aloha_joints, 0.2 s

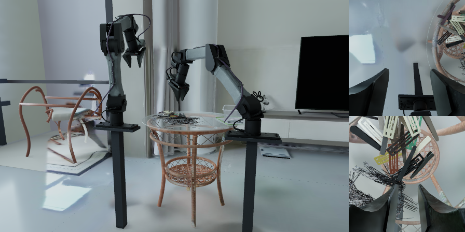R joints 50 138 137 -66 -4 -7, 335 92 109, 20 33 -92, 84 -54 -1, 28. L joints 10 85 108 -80 4 9, 301 353 302, 54 2 -84, -1 -100 -2, 59. Camera -959 -281 252, 94 29 -18, 30 -95 0
[0.169, 1.492, 1.884, -1.398, 0.075, 0.163, 0.68, 0.865, 2.403, 2.386, -1.158, -0.064, -0.125, 0.33]

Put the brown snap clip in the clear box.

[0.174, 1.492, 1.914, -1.434, 0.099, 0.179, 0.70, 0.905, 2.462, 2.399, -1.105, -0.040, -0.114, 0.32]
